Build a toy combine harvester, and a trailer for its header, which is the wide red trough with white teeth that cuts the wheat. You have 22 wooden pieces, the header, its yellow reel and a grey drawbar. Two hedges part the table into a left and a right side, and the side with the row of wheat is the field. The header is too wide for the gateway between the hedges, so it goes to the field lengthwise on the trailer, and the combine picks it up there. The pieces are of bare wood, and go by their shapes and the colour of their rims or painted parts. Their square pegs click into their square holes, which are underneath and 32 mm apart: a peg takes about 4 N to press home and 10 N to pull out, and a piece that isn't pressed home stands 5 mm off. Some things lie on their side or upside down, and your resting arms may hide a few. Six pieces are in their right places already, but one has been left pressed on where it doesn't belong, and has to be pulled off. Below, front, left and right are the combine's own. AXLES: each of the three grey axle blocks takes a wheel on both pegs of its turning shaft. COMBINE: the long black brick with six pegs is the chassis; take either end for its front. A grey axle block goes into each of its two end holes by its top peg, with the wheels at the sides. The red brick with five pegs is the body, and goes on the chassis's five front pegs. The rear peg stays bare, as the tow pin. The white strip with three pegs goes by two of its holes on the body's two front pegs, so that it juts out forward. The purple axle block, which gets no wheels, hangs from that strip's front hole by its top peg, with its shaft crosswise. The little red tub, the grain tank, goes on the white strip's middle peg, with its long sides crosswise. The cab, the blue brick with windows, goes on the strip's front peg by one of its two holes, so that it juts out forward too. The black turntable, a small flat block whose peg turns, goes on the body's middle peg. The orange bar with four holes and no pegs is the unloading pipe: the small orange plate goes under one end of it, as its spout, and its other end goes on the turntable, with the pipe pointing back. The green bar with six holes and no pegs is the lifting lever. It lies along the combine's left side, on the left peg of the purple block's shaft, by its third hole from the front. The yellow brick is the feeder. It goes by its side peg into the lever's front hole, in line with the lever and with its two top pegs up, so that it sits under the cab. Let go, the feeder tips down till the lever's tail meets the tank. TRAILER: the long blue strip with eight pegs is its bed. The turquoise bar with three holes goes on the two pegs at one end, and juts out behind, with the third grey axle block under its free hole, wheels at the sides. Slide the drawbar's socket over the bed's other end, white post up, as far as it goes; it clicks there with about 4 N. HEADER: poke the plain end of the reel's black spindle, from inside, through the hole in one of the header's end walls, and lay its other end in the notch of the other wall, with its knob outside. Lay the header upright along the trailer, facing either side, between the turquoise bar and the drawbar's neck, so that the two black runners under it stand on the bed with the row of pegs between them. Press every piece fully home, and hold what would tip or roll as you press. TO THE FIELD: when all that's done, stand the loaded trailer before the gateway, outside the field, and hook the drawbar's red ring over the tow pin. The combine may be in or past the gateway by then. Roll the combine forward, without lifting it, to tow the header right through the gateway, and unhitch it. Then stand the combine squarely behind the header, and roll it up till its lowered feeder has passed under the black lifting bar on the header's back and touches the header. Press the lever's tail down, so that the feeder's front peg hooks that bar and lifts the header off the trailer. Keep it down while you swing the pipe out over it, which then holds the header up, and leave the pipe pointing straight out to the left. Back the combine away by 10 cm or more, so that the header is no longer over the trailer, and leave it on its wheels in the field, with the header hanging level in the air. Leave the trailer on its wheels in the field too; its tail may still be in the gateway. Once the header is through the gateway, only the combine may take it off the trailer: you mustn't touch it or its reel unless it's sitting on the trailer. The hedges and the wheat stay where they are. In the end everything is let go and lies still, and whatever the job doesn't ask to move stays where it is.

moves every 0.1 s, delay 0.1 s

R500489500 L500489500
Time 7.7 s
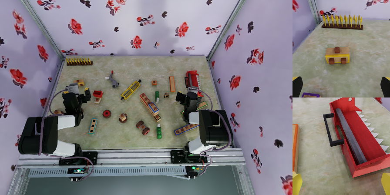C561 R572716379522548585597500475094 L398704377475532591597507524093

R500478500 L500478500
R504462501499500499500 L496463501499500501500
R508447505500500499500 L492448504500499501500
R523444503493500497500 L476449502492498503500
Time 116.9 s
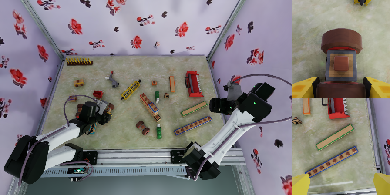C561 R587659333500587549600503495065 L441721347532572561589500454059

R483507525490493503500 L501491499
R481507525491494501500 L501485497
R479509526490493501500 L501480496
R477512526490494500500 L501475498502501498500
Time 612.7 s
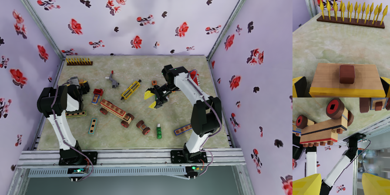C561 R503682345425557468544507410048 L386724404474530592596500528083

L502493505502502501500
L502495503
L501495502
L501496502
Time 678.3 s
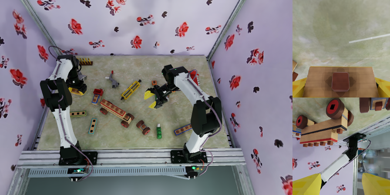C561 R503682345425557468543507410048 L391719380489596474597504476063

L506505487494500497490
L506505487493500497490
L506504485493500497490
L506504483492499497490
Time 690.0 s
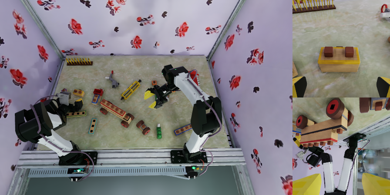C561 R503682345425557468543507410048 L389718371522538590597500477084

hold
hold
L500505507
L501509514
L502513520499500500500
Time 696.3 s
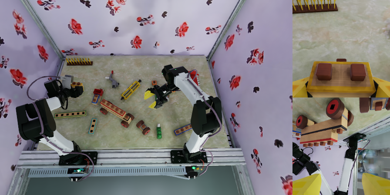C561 R503682345425557468543507410048 L392711388521557579598489482063

L511508474467492493490
L512507469467492494490
L513507465466493495490
L512506460465493496490
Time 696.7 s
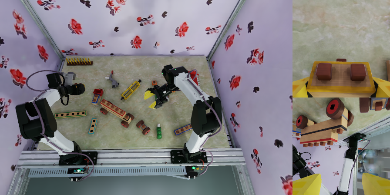C561 R503682345425557468543507410048 L396711385521577561598481491063

L512506457465493497490
L512508452464493498490
L513510448463494498490
L512509445462494499490
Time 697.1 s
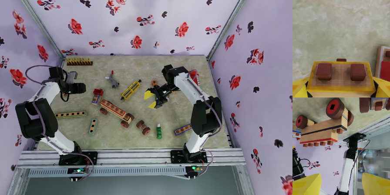C561 R503682345425557468543507410048 L399709380519588544598480498063

L510507443461495500490
L509503441461495502490
L509500439461496503490
L508498437461497504490
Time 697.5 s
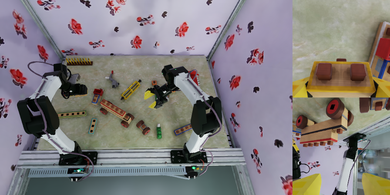C561 R503682345425557468543507410048 L402708372516597521598483505063

L507496435461497505490
L505496435461498505490
L503494435461498506490
L502500435461499507490
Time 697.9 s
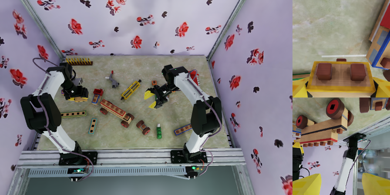C561 R503682345425557468543507410048 L404707362511599496599489508063

L501505437462499507490
L500504446468499505490
L499505453472499504490
L499506457476498503490
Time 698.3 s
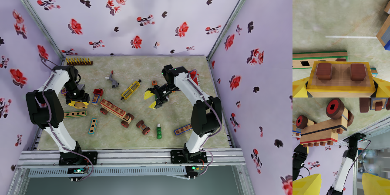C561 R503682345425557468543507410048 L405710354506596474600496509063

L500506458477498502490
L500505464481498501490
L500503470484498501490
L499502475487498501490
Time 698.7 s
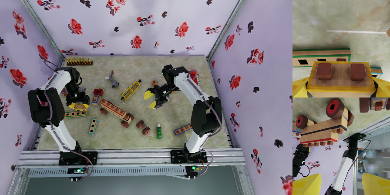C561 R503682345425557468543507410048 L405712351505595469600498509063

L499502478489498502490
L499504481490499502490
L499504482490498502490
L500504479489498501490
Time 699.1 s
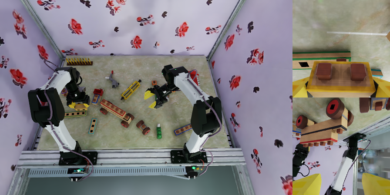C561 R503682345425557468543507410048 L405713353504596471600498509063

L500503477488498501490
L500502475488498501490
L500502474487498501490
L500501474487498501490
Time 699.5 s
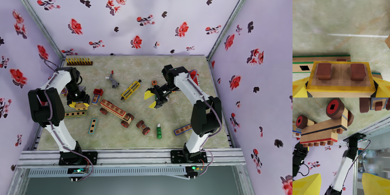C561 R503682345425557468543507410048 L405713354504596472600498509063

L500501474487498501490
L500501474487498501490
L500501474487498501490
L500501474487499501490
L500501473487499501490
L500500475487499500490
L500499476488499500490
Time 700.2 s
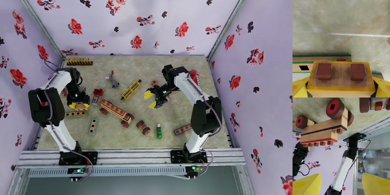C561 R503682345425557468543507410048 L405714353504596471600499509063

L500499477488499500490
L500498477488499500490
L500498477488499500490
L500498477488499500490
L500498477489499500490
L500498477489499500490
L500497478489499500490
L500497479489499500490
L500497479489499500490
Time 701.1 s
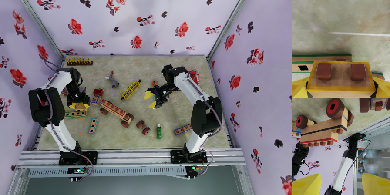C561 R503682345425557468543507410048 L405714352504595470600499509063

L500497479490499500490
L500496480490499500490
L500496480490499500490
L500496480490499500490
L500496480490499500490
L500496480490499500490
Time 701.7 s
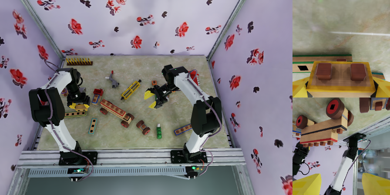C561 R503682345425557468543507410048 L405714352504595469600499509063

L500496481491499500490
L500497485493499500490
L501498489495499500490
L500498492496499500490
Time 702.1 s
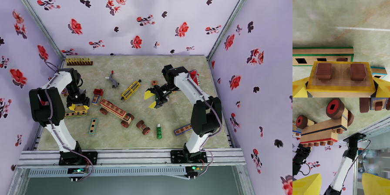C561 R503682345425557468543507410048 L405714349504593465599499510063

L500498493497499500490
L500498493497500500490
L500498494
L500498494
L500498494
L500499494
L500499494
L500499495
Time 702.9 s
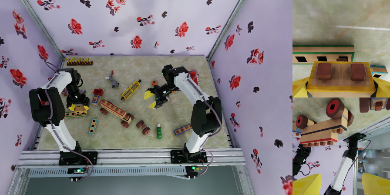C561 R503682345425557468543507410048 L405714348504593464599500510063

L500499496
L500499496
L500499496
L501500496501499500490
L501501497504499501490
L502502498508499501490
L501500505513499502490
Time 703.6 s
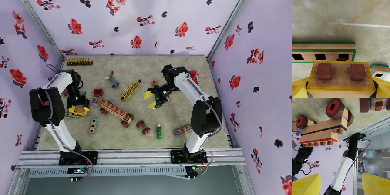C561 R503682345425557468543507410048 L405715345504592460599500511063

L501497510514500502490
L501496512512500501490
L501496513510500501490
L501496513509500501490
